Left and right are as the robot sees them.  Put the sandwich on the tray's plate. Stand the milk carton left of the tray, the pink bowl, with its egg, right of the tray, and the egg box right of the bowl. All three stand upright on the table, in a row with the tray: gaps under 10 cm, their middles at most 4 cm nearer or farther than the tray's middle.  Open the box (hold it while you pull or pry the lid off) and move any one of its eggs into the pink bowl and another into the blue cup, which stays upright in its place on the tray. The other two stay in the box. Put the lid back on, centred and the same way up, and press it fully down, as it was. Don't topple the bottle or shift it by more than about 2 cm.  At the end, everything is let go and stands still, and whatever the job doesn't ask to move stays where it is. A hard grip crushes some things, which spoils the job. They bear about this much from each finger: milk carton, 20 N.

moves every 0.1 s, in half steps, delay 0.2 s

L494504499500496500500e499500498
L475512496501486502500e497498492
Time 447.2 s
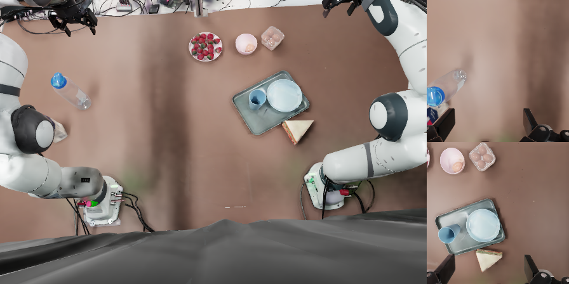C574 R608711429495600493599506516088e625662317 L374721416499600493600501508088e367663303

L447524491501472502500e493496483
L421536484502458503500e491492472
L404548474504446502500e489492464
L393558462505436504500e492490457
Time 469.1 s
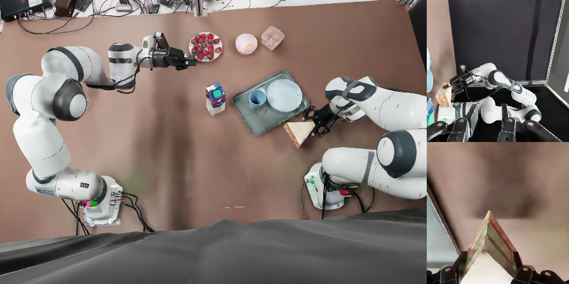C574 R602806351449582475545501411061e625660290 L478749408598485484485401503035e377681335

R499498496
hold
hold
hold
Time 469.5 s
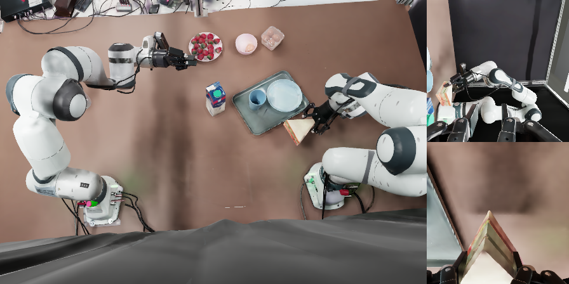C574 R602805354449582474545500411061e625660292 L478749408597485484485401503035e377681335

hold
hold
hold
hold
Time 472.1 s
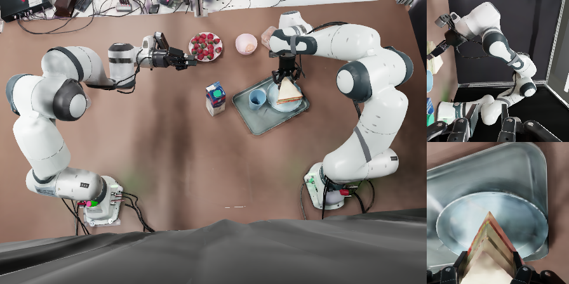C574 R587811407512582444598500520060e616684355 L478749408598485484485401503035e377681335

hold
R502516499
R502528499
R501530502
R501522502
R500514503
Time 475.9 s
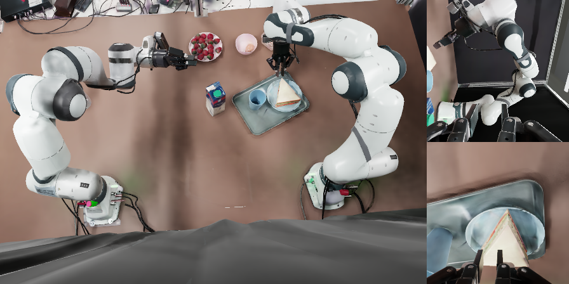C574 R575801423512587453597500526021e611688357 L478749408598485484485401503035e377681335

R351536660553462507500e408592522
R351522633548462506500e415590511
R371510595538468503500e431576502
R421500555524480500500e458548500
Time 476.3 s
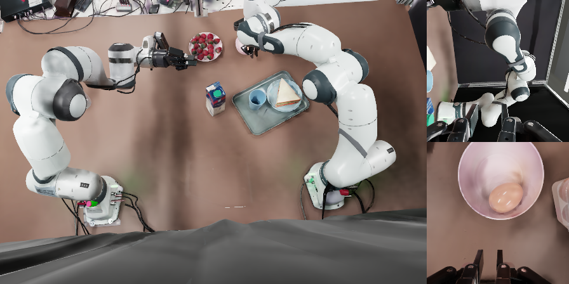C574 R548809452513598487589494546021e596702363 L478749408598485484485401503035e377681335

R474498523510494500500e487518499
R506498508
R507500503
hold
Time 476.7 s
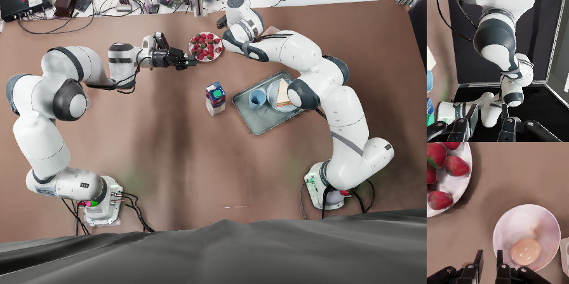C574 R530810465512599509581485557021e586713363 L478749408598485484485401503035e377681335

R498502497
hold
hold
hold
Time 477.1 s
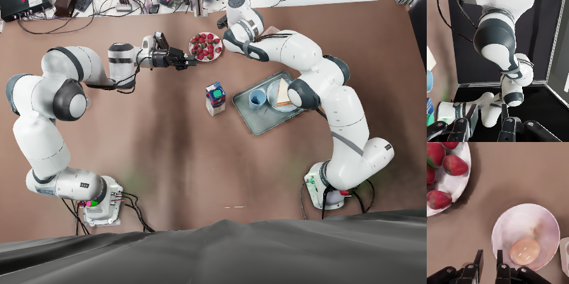C574 R530811465512599508581485557021e587713363 L478749408598485484485401503035e377681335

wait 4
R495512511
R490524521
R493522517
R498522511
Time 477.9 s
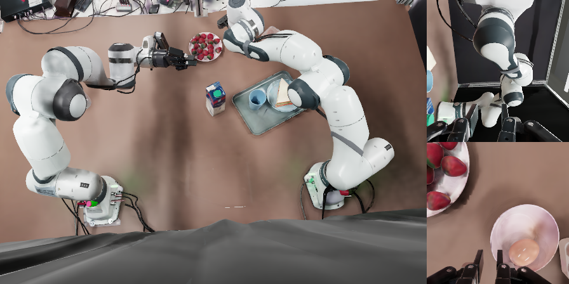C574 R530811466512599509581485557021e587713363 L478749408598485484485401503035e377681335

R501516504
R500520507
R500520507
R499512506
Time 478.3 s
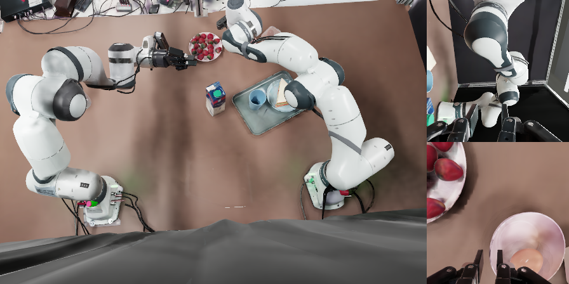C574 R529816468512599508581485557021e586720365 L478749408598485484485401503035e377681335

R501512504
R502516503
R502518503
R501512504
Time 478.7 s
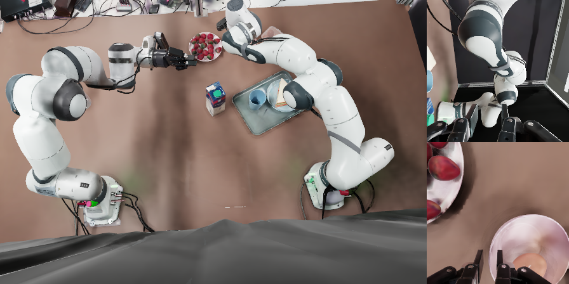C574 R529820469512599508581485557021e585723365 L478749408598485484485401503035e377681335

R500504503500500500480
R500502503500500500480
R500502500500500500483
R500502500500500500494
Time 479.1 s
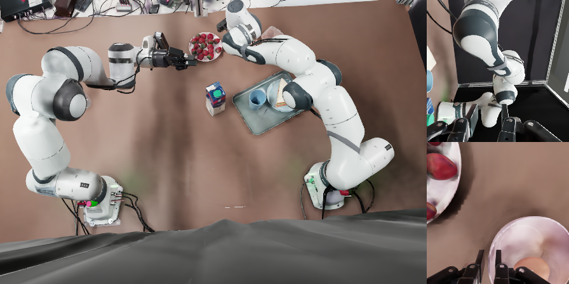C574 R529822469512599509581485557017e585724366 L478749408598485484485401503035e377681335

R500502500500500500495
R500502500500500500495
R500480500
R500460500
R518428487
R537412472
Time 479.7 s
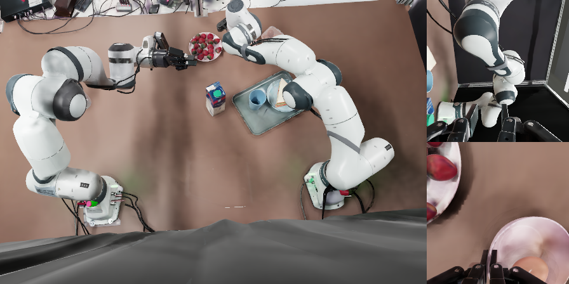C574 R529820470512599509581485557006e586722365 L478749408598485484485401503035e377681335

R561418455
R569430449
R561452455
R545460466
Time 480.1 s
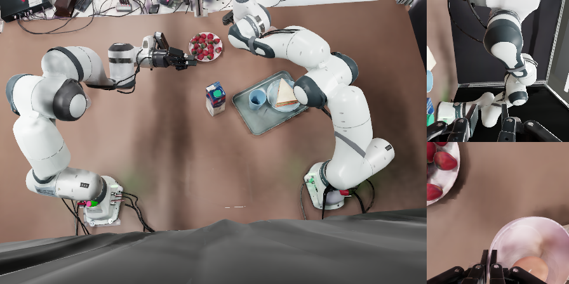C574 R538803464512599508581485557006e591704360 L478749408598485484485401503035e377681335

R520480483
R505496494
hold
hold
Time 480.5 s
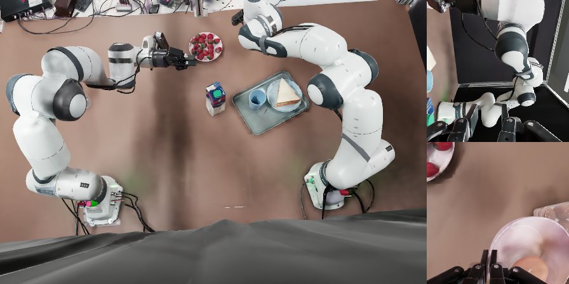C574 R546796458512599508581486557006e596691354 L478749408598485484485401503035e377681335

R500494500
R500496500
hold
hold
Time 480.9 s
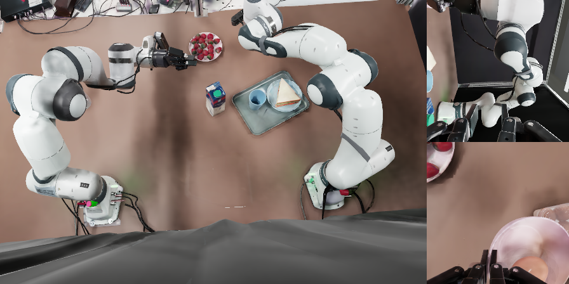C574 R545797459512599509581485557006e596691354 L478749408598485484485401503035e377681335

hold
R507500500e503498500
R528502498499504498495e510490498
R554504494500508500495e521480492
R579508491502512499495e532468487
R598510483502516499495e540460480
R614514471502518499495e545456474
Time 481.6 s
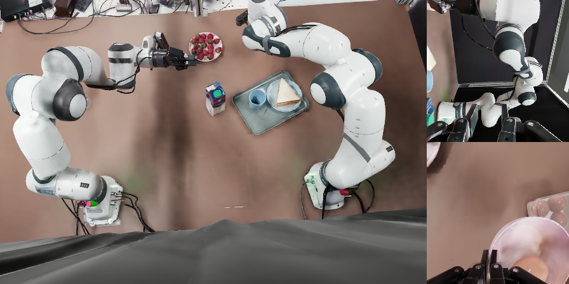C574 R551797458513599507582485555006e598690354 L478749408598485484485401503035e377681335

R625516459503520500495e550450467
R632518444503522498495e553448458
R633520432502522499495e553450453
R626522419503522500495e549454448
